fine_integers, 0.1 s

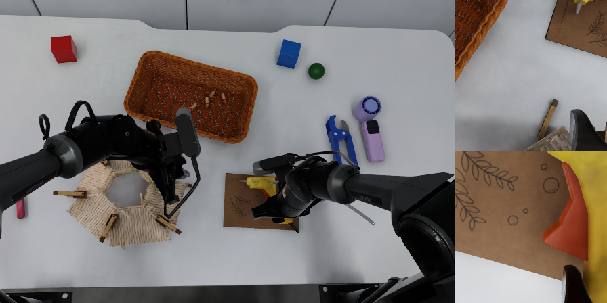R 199 -179 44, -1 0 -100, 26 -97 0, 29. L 263 38 147, 12 -44 -89, -97 -26 0, 21. Camera 3 7 862, 38 -8 -92, -2 -100 7
19880,-17866,4357,-31140,-4049,228,2909,26325,3766,14680,22193,-17069,5381,2066

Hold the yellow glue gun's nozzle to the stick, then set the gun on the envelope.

19893,-17878,3634,-31129,-4059,215,0,26217,4208,16215,22202,-17038,5454,2152
